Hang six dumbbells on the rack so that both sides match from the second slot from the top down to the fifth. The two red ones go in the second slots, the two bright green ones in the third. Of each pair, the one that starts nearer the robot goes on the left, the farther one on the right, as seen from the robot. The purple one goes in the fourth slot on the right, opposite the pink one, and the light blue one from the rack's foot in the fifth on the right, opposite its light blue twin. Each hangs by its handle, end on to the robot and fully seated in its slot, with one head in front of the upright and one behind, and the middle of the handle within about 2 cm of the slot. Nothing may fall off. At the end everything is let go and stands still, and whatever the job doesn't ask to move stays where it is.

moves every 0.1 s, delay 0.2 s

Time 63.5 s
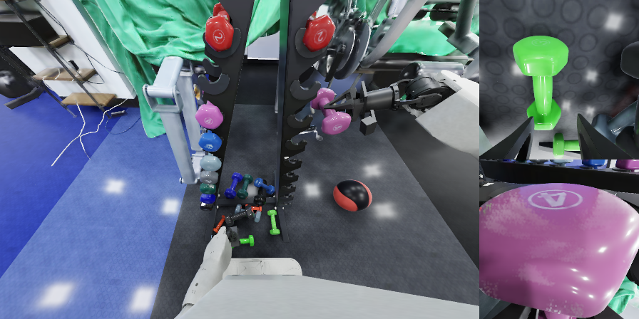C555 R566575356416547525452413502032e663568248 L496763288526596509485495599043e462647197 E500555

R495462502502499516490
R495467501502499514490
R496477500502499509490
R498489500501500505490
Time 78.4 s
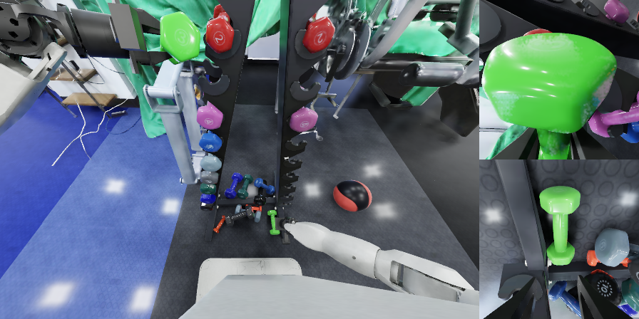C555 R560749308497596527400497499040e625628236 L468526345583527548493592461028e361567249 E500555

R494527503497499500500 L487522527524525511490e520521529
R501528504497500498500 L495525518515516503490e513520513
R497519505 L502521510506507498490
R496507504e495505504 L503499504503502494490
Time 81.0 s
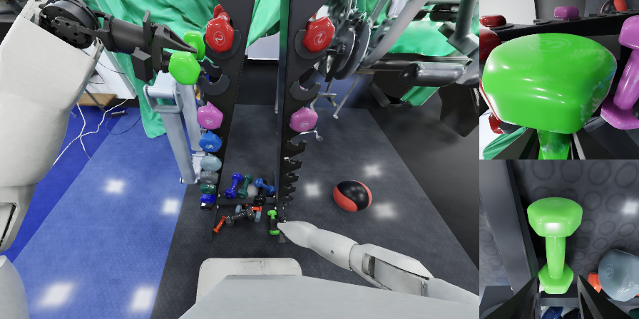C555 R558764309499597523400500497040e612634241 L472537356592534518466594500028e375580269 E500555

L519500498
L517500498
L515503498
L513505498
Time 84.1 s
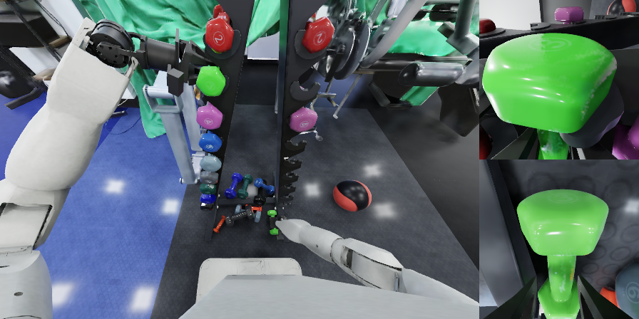C555 R560776314499597524400500497040e599638246 L484544356594530519469595501028e382588271 E500555

R498510507 L501503499
R498506505 L501503499
R498503504 L501503499
R498500503 L501503499
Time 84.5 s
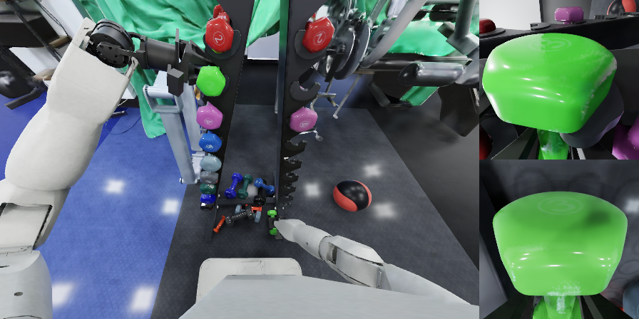C555 R559783316499597524400500498040e589640248 L484544356594530519469595501028e382588271 E500555

R500499502 L501503499
R500498502501500500460 L501503499
R500498502501499500460 L501503499
R501498501500500500473 L501503499
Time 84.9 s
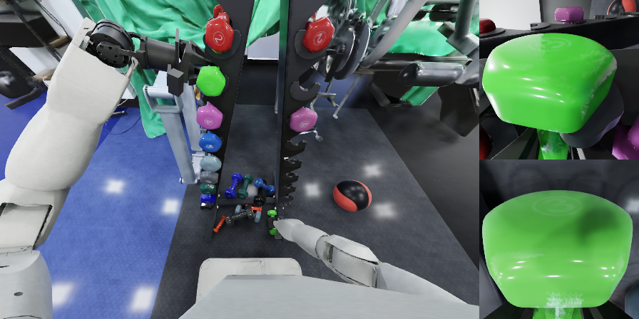C555 R559784316499597524400500497034e586641249 L484544356594530519469595501028e382588271 E500555

R500498502500500500472 L501503499
R500498501500500500472 L501503499
R500491504 L501503499
R498485507 L501503499
R496475510 L501503499
R493466517 L500502499
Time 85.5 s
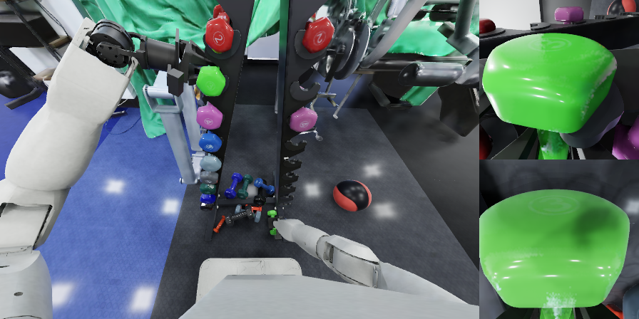C555 R559784315500597523400500496028e588640249 L484544356593530519469595501028e382588271 E500555

R490457520503501502490 L500502499
R490452519503501501490 L500502499
R489455514 L500503499
R491461510 L501503499
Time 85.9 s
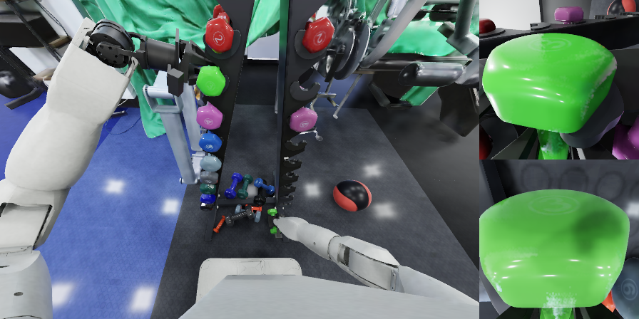C555 R557773316501597522400502497028e599638247 L484544356593530519469595501028e382588271 E500555

R494471507 L501503499
R494476506 L500502499
R496484508 L500502499
R495488510 L501502499
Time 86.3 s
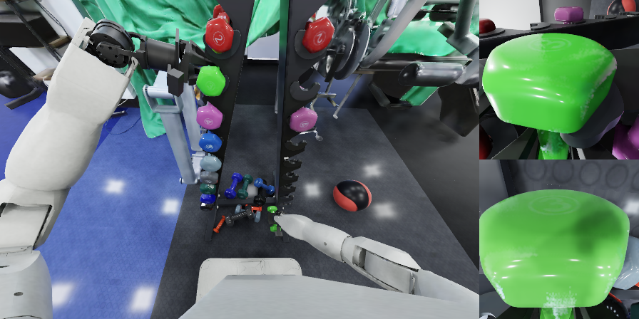C555 R556762317501597522400502496028e608635246 L484544356593530519469595501028e382588271 E500555

R494490512 L501503499
R494490512 L500502499
R494490512 L500502499
R494490511 L500502499
R494491510 L500502499
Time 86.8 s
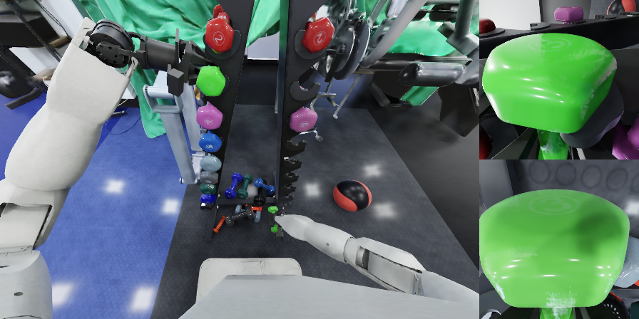C555 R556761316501598522400502496028e609634245 L484544356593530519469595501028e382588271 E500555

R496494507 L501503499
R499496505 L500503499
R500497503 L500502499
R499498501 L500503499
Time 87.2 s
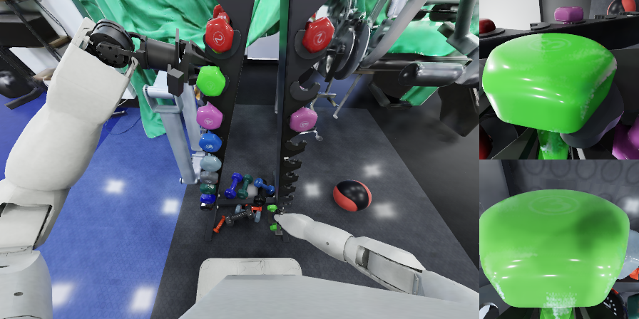C555 R555760318500597523400501497028e609634246 L484544356593530519469595501028e382588271 E500555

R500498501 L501502499
R500498500 L501502499
R501491496 L500502499500501501519
R502484492 L500502499500501501519
R506472484499499502490 L491499498500501501518
R513465477497498501490 L481494502
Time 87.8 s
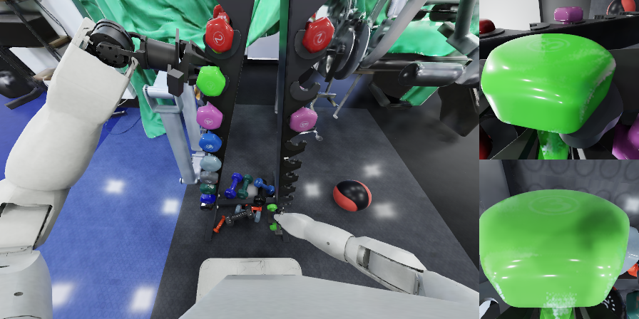C555 R554757319500597524400501497028e611633245 L484544355593531518468595503035e382588271 E500555

R521456474495497502490 L463490497
R520470483497498500490 L468493500498497500500
R520463485497498502490 L461494499498497501500
R519453486496498503490 L455510490493496497500
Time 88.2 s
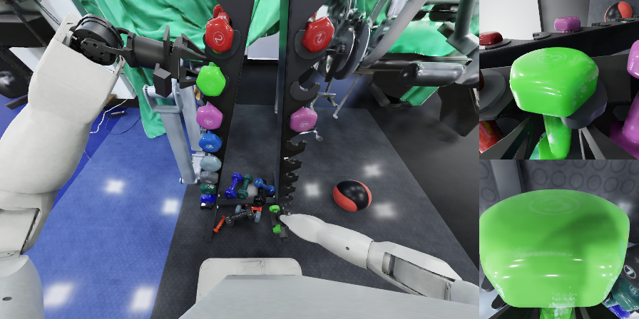C555 R557744312496598521400497495028e624627241 L478541352594531516468595505046e378586268 E500555

R508462487495498505490 L467513492493497497500e482499468
R515460489496498503490 L458527488490495495500e476499452
R520452490494498504490 L464542483484494490500
R518437488492498508490 L465558479478492486500e472498428
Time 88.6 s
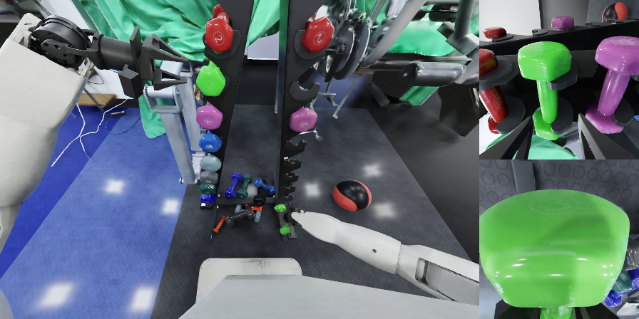C555 R561730309491598517401493493028e635619238 L466542349594531518469595501046e371582258 E500555

R522435496493499507490 L466570477472489482500e474499421
R525436502494500506490 L469579474467487477500e478503415
R521436503494501508490 L473591472462485473500e483509410
R516435503493502509490 L474604469456483468500e489516404
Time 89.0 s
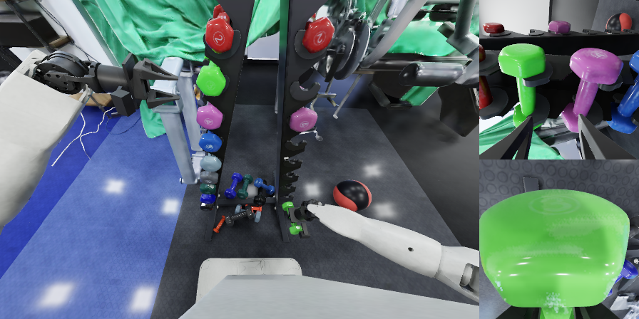C555 R568707306484598507401484493028e649605236 L458551345596523518479597488046e366584245 E500555

R513435503493503510490 L476615467451480464500e495525399
R511435506493504510490 L478626465447478460500e503534393
R510435510494505511490 L480636463442475456500e511542387
R510434512495505511490 L480646460438472452500e518548381
